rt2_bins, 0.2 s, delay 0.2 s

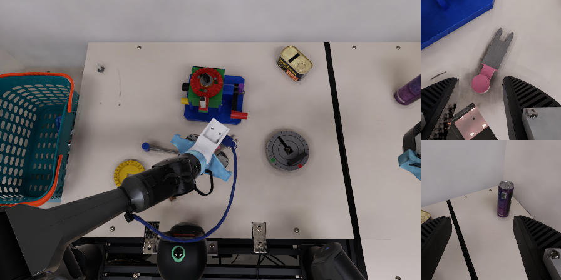R 235 -420 289, 84 -39 -38, -42 -91 1, 68. L 278 -21 33, 43 -25 -87, -59 -81 -6, 47. Camera 109 -27 685, 29 1 -96, 1 -100 -1

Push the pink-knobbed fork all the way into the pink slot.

0 128 128 128 128 128 128 66 126 130 130 128 128 128 124
